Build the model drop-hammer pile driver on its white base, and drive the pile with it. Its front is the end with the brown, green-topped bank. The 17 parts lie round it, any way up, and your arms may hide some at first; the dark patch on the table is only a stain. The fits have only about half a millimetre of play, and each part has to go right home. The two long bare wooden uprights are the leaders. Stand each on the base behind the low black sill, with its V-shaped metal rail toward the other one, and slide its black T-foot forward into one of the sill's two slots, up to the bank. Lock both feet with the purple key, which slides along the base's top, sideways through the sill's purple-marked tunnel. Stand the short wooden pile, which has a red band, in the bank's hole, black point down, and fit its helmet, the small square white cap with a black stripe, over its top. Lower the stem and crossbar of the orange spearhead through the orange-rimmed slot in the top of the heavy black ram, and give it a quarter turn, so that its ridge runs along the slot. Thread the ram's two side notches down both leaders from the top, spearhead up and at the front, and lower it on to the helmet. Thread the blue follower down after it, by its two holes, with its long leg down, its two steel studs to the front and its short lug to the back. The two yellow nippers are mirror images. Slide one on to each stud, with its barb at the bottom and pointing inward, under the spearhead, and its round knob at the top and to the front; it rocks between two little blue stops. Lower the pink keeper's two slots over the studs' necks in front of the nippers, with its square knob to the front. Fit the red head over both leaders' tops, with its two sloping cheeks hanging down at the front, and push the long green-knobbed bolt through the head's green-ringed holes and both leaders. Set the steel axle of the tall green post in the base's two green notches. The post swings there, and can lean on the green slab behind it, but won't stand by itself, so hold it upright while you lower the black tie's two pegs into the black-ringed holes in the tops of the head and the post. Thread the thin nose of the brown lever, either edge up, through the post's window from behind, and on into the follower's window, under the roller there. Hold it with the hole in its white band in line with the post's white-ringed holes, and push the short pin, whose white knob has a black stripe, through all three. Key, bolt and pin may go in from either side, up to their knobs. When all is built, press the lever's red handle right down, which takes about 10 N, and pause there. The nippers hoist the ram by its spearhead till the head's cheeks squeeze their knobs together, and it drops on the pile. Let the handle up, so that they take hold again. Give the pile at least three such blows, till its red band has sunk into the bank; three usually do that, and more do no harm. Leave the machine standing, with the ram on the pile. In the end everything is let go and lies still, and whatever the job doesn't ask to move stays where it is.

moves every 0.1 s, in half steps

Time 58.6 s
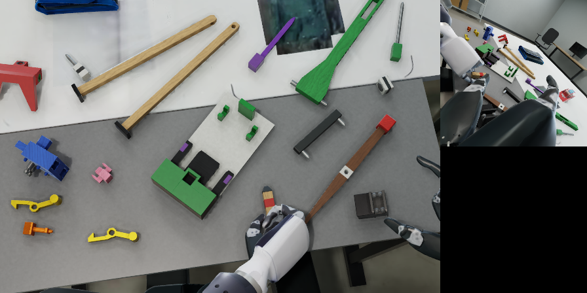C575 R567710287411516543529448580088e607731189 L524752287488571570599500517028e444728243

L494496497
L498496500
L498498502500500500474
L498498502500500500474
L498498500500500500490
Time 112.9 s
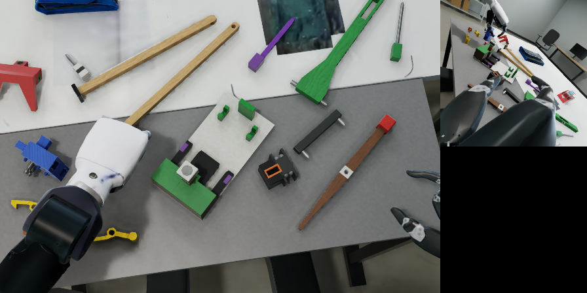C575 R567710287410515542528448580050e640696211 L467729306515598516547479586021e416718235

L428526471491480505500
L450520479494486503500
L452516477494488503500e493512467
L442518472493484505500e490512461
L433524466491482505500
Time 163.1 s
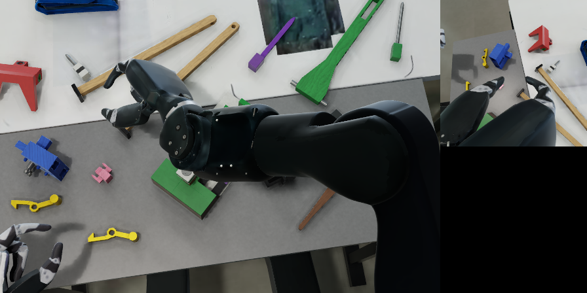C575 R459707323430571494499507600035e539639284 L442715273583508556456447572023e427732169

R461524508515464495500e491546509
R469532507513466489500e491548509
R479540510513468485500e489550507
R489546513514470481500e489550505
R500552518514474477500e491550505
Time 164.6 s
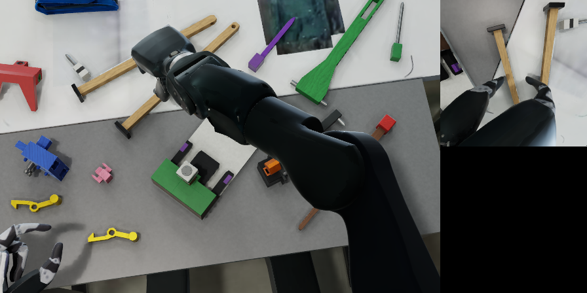C575 R472735341490599497447497585035e535665286 L442715273583508556456447572023e427732169

R531526515504502482500e494522497
R521520508501502488500e496516498
R512514503499502494500e496510498
R502508498e496506498
R496504498
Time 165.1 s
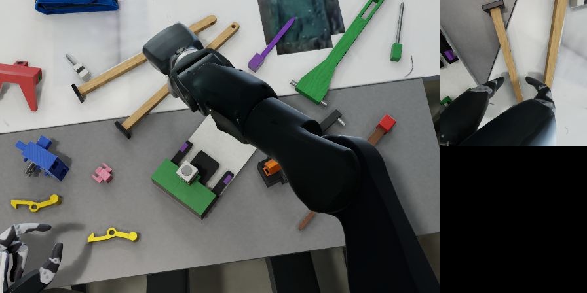C575 R478739344500600500448500585035e535668285 L442715273583508556456447572023e427732169

R496504496
R496502496
R496502496
R496502496
R496502496
R498502496
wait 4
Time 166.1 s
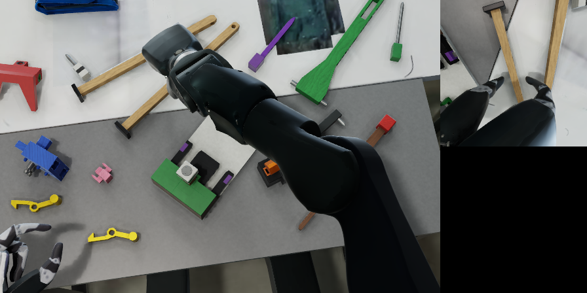C575 R478739344500600499448501585035e535669285 L442715273583508556456447572023e427732169

R500510502502500500489
R500520502502500500489
R498526500500498500494
R498520498
R498516498
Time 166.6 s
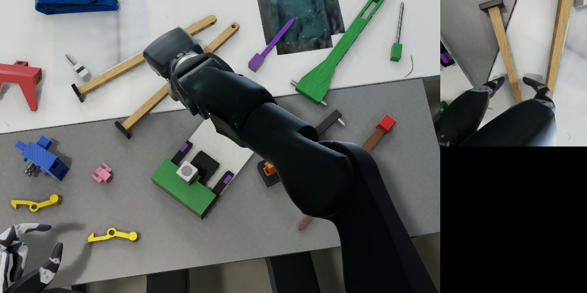C575 R478743344499600499447500585029e534672284 L442715273583508556456447572023e427732169

R498516498
R498516498
R496518498
R496516498
R498510498
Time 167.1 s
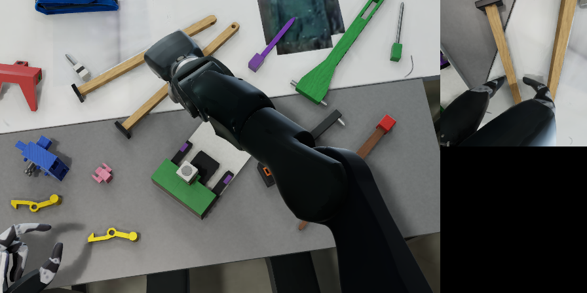C575 R478746344499600499448500585029e533675283 L442715273583508556456447572023e427732169

R498506496
hold
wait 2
R500506500
R500512500
R496516498
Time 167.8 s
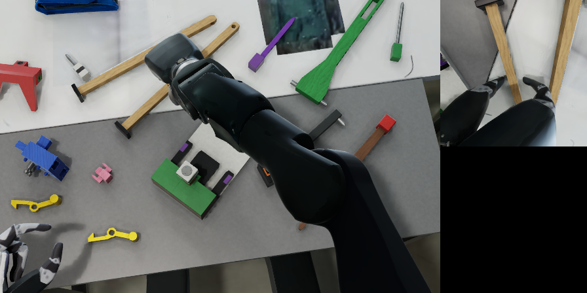C575 R478747344500600499447500585029e532676283 L442715273583508556456447572023e427732169

R496516498
R496518496
R496518496
R498512496
R498506498
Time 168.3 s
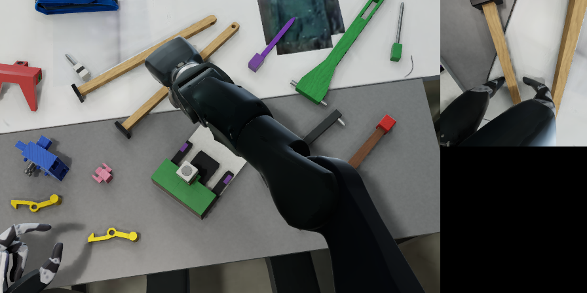C575 R477750344500600499447500585029e531679282 L442715273583508556456447572023e427732169

hold
hold
hold
R500500498500500500475
R502500500500500500475
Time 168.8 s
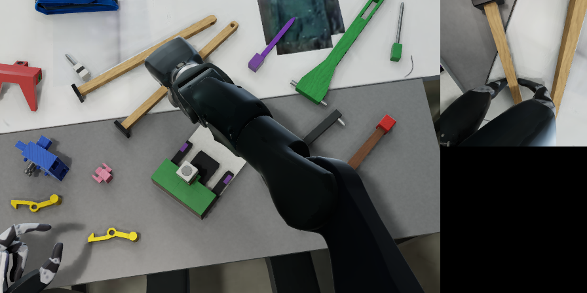C575 R477750344499600499447500585014e531679282 L442715273583508556456447572023e427732169

R504498502500502500490
R502498502500502500490
R502498502500500500490
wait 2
R498474502502500500490
R497450506
R504442518514494503490
R511438537525488508490
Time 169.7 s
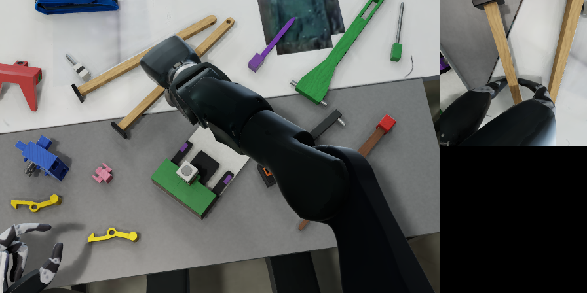C575 R476746343499600501445499583014e533674284 L442715273583508556456447572023e427732169

R518462540529484509490
R521482536529482511490
R514490525529482513490
R512492519527482513490
R511486515527482513490
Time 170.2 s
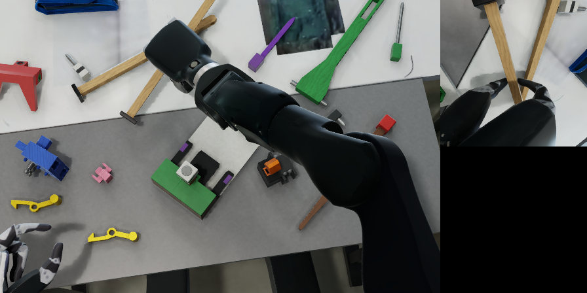C575 R477740349487596527433472569014e542672287 L442715273583508556456447572023e427732169

R511480515529482515490
R511472511529484515490
R513468509529484515490e528494507
R513462507531484515490
R512456503531484515490
